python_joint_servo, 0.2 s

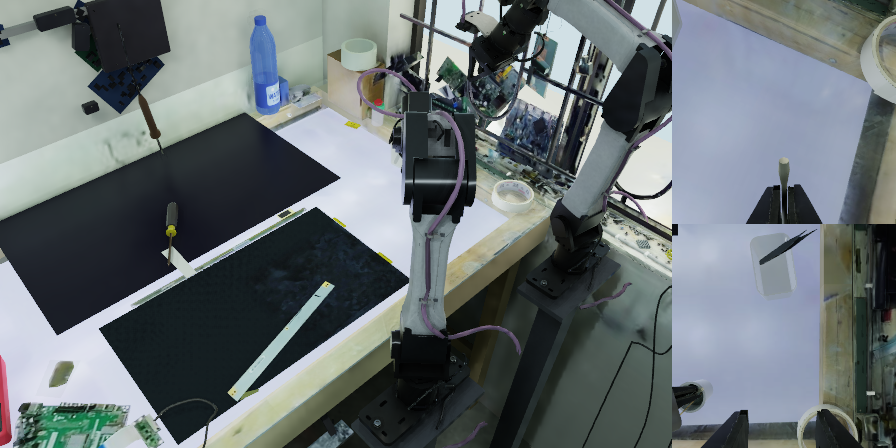R joints -10 82 97 -77 -5 -9, 314 -260 301, 47 0 -89, 0 -100 0, 27. L joints -44 106 71 -18 23 13, 293 -151 120, 14 -67 -73, -92 -37 15, 3. Camera -308 659 870, 56 -49 -67, -66 -75 0
right.servo_j([-0.176, 1.433, 1.688, -1.348, -0.084, -0.156])
right.gripper.move(0.027)
left.servo_j([-0.766, 1.845, 1.247, -0.314, 0.393, 0.230])
left.gripper.move(0.003)

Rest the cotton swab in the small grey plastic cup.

right.gripper.move(0.028)
left.servo_j([-0.767, 1.877, 1.212, -0.273, 0.376, 0.231])
left.gripper.move(0.000)
